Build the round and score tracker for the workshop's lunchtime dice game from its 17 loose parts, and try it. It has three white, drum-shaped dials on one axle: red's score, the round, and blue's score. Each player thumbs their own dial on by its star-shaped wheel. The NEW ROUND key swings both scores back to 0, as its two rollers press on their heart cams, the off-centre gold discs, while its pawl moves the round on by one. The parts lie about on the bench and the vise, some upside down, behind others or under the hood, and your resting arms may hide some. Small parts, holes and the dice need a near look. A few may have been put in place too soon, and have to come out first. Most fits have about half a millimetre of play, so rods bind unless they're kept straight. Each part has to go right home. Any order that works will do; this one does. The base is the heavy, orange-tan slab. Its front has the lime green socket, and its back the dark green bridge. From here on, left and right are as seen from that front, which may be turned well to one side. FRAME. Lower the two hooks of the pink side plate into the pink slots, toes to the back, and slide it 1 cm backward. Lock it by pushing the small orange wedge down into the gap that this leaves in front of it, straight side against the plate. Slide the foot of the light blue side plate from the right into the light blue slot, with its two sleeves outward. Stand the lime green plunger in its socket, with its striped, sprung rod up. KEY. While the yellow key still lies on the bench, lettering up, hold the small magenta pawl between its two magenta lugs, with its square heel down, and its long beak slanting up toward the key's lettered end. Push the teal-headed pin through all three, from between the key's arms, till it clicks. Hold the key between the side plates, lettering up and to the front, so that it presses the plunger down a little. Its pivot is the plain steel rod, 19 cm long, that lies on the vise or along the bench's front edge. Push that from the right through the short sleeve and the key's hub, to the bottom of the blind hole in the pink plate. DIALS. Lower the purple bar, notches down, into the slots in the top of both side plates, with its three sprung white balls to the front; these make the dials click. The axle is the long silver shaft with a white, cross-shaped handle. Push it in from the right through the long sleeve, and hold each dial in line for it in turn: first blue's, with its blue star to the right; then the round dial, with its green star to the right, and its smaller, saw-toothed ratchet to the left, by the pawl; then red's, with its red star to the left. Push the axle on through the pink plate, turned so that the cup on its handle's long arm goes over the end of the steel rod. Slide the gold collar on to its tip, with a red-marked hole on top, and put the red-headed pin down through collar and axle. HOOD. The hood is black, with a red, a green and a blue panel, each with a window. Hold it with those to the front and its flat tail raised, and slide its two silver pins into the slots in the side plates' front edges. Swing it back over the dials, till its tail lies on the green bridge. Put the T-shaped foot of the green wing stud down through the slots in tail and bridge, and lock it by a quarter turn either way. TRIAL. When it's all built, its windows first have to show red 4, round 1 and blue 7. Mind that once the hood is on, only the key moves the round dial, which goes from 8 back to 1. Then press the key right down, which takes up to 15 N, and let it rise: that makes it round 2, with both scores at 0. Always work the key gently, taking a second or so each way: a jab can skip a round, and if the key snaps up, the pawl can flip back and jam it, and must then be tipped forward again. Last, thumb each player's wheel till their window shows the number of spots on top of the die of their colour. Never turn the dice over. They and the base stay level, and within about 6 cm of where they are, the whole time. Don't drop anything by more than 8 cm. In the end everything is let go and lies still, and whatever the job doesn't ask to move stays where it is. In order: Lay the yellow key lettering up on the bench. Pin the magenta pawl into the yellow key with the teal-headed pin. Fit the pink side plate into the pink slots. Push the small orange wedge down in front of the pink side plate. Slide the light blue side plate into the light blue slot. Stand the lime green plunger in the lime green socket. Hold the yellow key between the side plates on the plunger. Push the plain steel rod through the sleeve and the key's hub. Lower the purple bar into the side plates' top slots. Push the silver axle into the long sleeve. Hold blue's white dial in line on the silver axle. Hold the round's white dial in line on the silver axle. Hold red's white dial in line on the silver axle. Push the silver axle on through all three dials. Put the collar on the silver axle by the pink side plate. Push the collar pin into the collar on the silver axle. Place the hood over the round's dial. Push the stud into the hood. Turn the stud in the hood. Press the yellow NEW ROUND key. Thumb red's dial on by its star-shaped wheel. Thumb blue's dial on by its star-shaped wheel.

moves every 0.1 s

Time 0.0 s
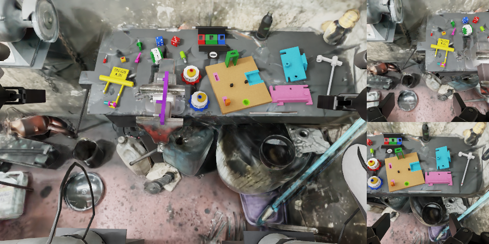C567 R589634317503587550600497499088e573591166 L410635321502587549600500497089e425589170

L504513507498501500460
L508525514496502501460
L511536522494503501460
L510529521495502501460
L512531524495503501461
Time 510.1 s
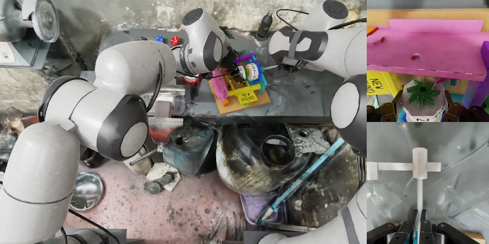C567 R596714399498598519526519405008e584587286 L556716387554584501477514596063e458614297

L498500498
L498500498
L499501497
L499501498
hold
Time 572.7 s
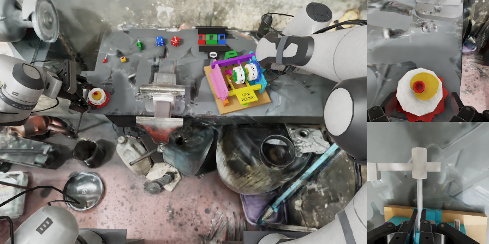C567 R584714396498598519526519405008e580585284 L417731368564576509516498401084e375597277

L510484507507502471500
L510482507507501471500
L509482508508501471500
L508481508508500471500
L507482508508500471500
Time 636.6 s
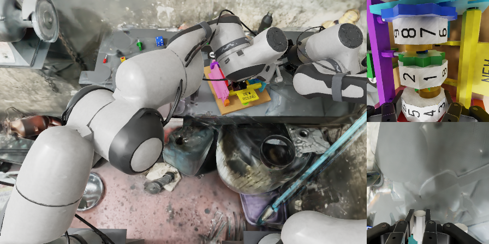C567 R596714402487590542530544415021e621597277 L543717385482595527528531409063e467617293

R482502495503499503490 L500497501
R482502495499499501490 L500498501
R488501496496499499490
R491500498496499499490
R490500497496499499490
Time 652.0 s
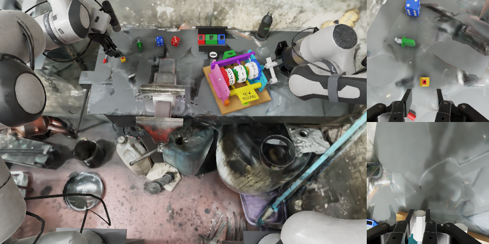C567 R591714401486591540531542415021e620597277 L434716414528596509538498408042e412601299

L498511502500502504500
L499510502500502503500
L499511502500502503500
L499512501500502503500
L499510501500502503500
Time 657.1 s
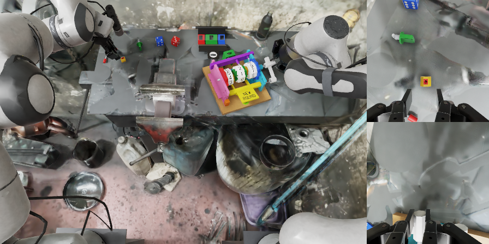C567 R590714401490593536533537413021e616596279 L433721415525596509536499407042e414603301

R481500489512500508490
R482500488513501508490
R483500487505501506490
R483500486497501503490
R483500486492501501490
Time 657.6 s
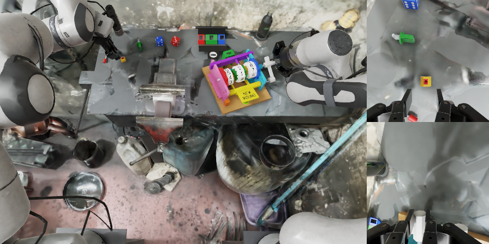C567 R589714402487589544532546417021e617596279 L433721415525596509536499407042e414603301

R483500486489502500490
R484501486493501501490
R486501487497501503490
R487501488499501504490
R487501488499501504490
R487501488499501504490
R487501488499501504490
R487501488499501504490
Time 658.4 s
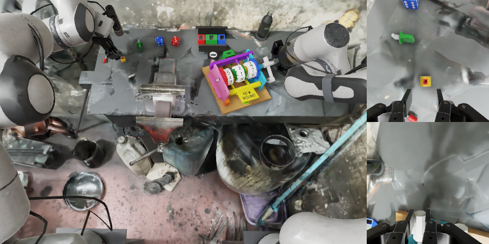C567 R588714401488591540532542415020e617596279 L433721415525596509536499407042e414603301

R487501488499501503490
R490500489
R495500491
R496500492
R496500492
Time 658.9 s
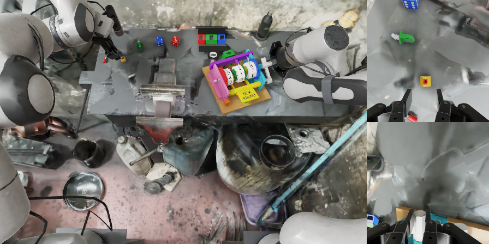C567 R586714400486590541531543415021e617595279 L433721415525596509536499407042e414603301

R496500492
R497500493
R497502494
R497504495
R496506496
R495508497497501499490
R494510496495501499490
R493511496493501498490
R492512496497501499490
R492512495501500501490
R491512495498500499490
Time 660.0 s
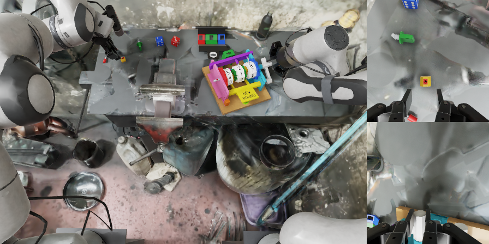C567 R586714400486590541530543415021e617595279 L433721415525596509536499407042e414603301

R490512494493500498490
R489512494494500498490
R489512494496500499490
R489512494
R489512494
R489512494
R489512494
R489512494
R489512494
R489512494
R489512494
R490515495
R491518495
R492521495
R492524496
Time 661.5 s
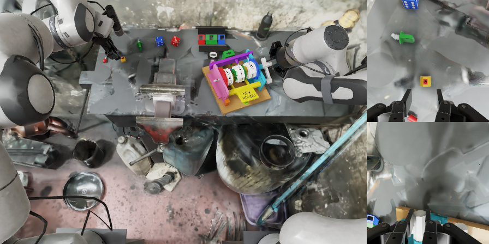C567 R586714400486590540531543415021e617595279 L433721415525596509536499407042e414603301

R492524496
R492526495495500499490
R492527495493500498490
R490528494497500499490
R489529494501500501490
R488529494497500500490
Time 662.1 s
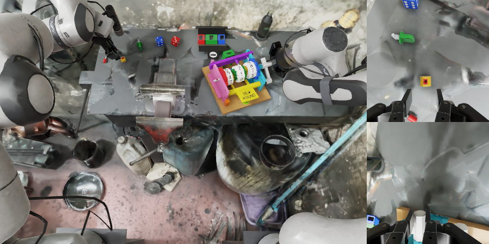C567 R586714400487590542530544415021e616595279 L433721415525596509536499407042e414603301

R487529493492499498490
R487529493493499499490
R486529492495499500490
R486529492495499500490
R487529492495499500490
R487529492495499500490
R486529492495499500490
R486529492495499500490
R486529492495499500490
R487529492495499500490
R486529492495499500490
R490527494498499500490
R493525496500500500490
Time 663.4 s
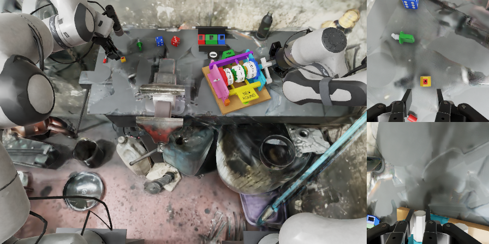C567 R586714401487590543530544416021e615595279 L433721415525596509536499407042e414603301

R495521497
R497517498
R497513498
R498510499
R498507499
R498504499
R498502499
R499501499
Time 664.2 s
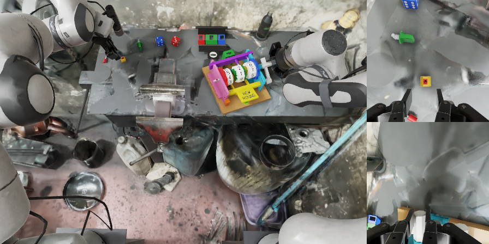C567 R586714400487589544530545416021e615594279 L433721415525596509536499407042e414603301

hold
hold
hold
hold
hold
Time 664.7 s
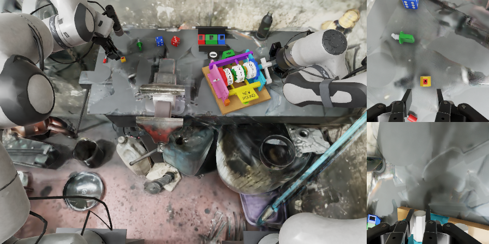C567 R586714400487589543529545416021e615594279 L433721414525596509536499407042e414603301

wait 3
L502504501
L503509501
L504513502
L505517503
L506520506
L506522508
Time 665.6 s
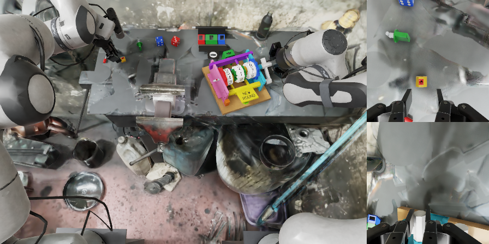C567 R586714400487589543529545416021e615594279 L434723413525597507536497407042e414604301

L506519509
L505518511
L505516512
L504515512
L504516513
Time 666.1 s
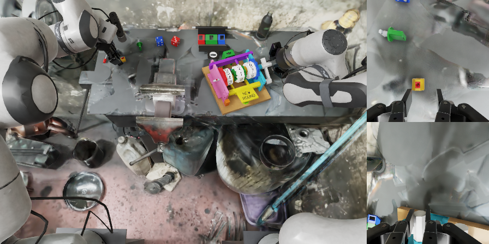C567 R586714400487589543529545416021e615594279 L435727412525597507536497407042e414606302

L504516513
L504516514
L504514514
L503511514
L503509514
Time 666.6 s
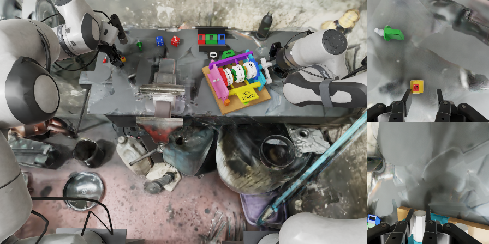C567 R586714400487589543529545416021e615594279 L436730412525597507536497407042e415607303

L502508514
L502508514
L502508514
L502508512
L501507509
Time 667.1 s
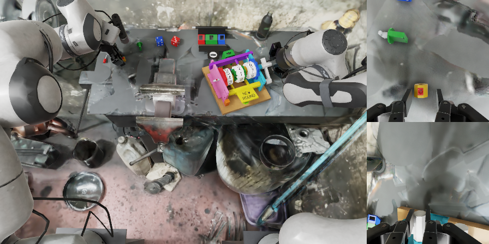C567 R586714400487589543529545416021e615594279 L437731415525596508536499407042e415609304

L500504505
L498501502
L498498500
L498497499
L498498498
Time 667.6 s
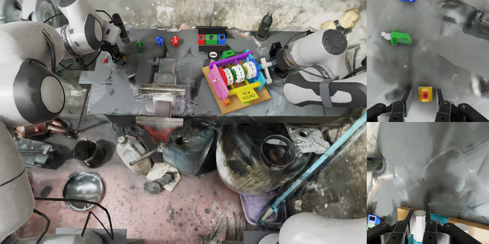C567 R586714400487589543529545416021e615594279 L437732416525596509537500407042e415611305

L499499497
L499499496
L500499497
L500498497
L500498497
L500498497
L500498497
L500498497
L500498497
L500498497
L500499496
L500499497
